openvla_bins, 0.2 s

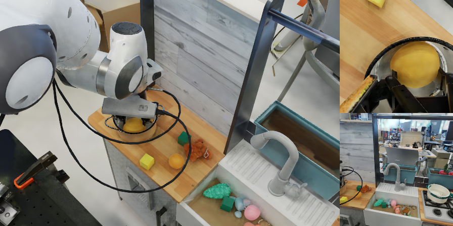R -103 37 1068, -1 67 74, -100 -8 6, 53. Camera 1078, 0 -59 -81

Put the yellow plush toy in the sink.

127 116 112 128 128 128 37
